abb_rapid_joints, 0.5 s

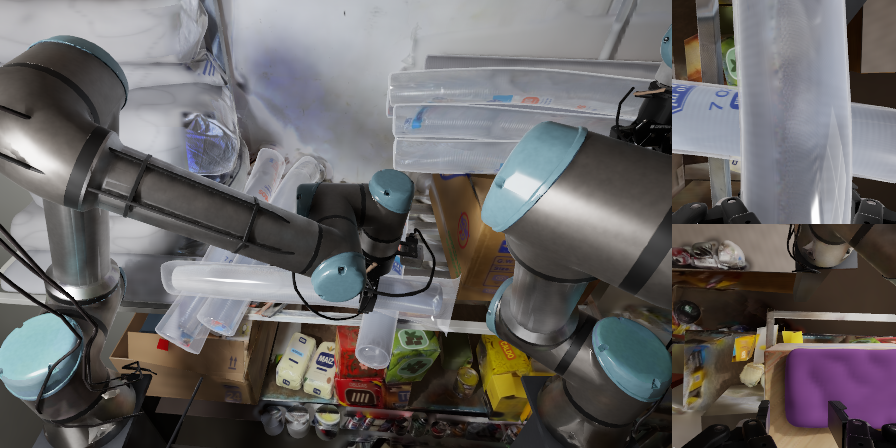R joints 47 -117 107 -81 -90 -41, 307 -567 348, 0 0 -100, 4 100 0, 51. L joints 7 -71 103 -116 -85 -168, 218 -62 90, 8 11 -99, -99 11 -7, 69. Camera -344 -12 771, 76 1 -65, 1 -100 -1
T_ROB_R: MoveAbsJ [46.7,-116.8,107.4,-81.0,-90.0,-41.1], vmax, fine, tool0;
T_ROB_R: g_MoveTo 51.4;
T_ROB_L: MoveAbsJ [6.6,-71.2,103.1,-116.2,-84.6,-167.9], vmax, fine, tool0;
T_ROB_L: g_MoveTo 69.3;

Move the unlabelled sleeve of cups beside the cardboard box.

T_ROB_R: g_MoveTo 51.1;
T_ROB_L: MoveAbsJ [5.1,-71.1,95.5,-101.7,-83.3,-168.6], vmax, fine, tool0;
T_ROB_L: g_MoveTo 28.7;
